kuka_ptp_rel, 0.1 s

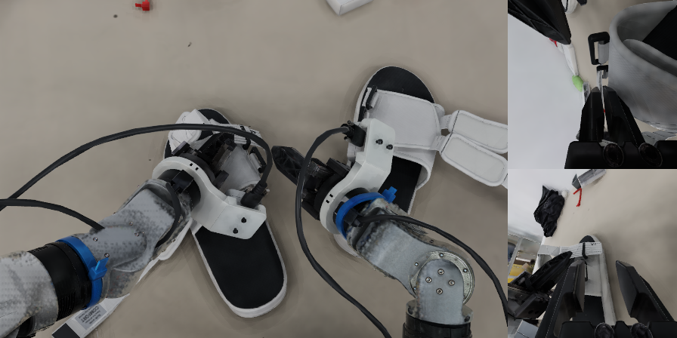R joints -36 0 -16 -4 66 60 -28, 387 -38 70, 79 47 -40, 4 -68 -73, 36. L joints -91 47 -107 4 -1 20 4, 415 33 69, 76 -46 -46, -24 47 -85, 2. Camera 83 28 661, 45 -4 -89, -8 -100 0

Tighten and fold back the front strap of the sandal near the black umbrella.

R: PTP_REL {A1 -0.09, A2 0.64, A3 -0.09, A4 0.45, A5 1.10, A6 -0.79, A7 -1.57}
R: GRIP(34.8)
L: PTP_REL {A1 -0.05, A2 -0.01, A3 -0.07, A4 0.02, A5 -0.09, A6 -0.03, A7 0.03}
L: GRIP(0.0)
